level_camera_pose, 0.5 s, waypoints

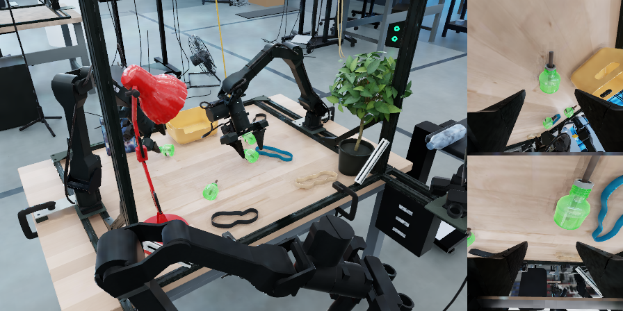R 59 715 1163, 34 86 -38, 76 -1 65, 80. L -274 713 1231, 41 86 29, 12 -37 92, 80. Camera 784, 0 53 85, 100 1 0
R515679541534586462576499565080 L431678558541586529512463592080

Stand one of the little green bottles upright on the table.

R514683552530586459582499557080
